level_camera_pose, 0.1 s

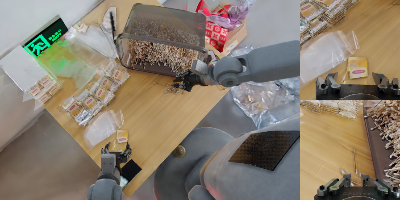R 106 940 328, -53 84 16, 29 0 96, 21. L -131 951 66, 1 82 58, 100 0 -1, 73. Camera 994, 0 97 26, 100 0 0
R527735332447584516529500596021 L467738267501582558600500499073

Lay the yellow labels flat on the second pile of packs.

R525736332447584516529500596022 L468738266502582558600500497072
